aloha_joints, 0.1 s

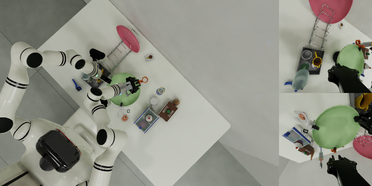R joints 111 111 5 51 77 -68 -241, 470 -13 184, 59 -24 -77, 43 90 6, 24. L joints -86 -72 19 -77 12 -23 -15, 371 117 121, 9 -36 -93, 25 -89 37, 4. Camera 368 -105 1354, 6 4 -100, 68 -73 1
[-1.496, -1.261, 0.327, -1.347, 0.202, -0.399, -0.257, 0.06, 1.933, 1.940, 0.091, 0.887, 1.349, -1.182, -4.201, 0.36]

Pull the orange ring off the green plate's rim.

[-1.496, -1.261, 0.327, -1.347, 0.202, -0.399, -0.257, 0.00, 1.927, 1.984, 0.075, 0.847, 1.341, -1.172, -4.227, 0.37]
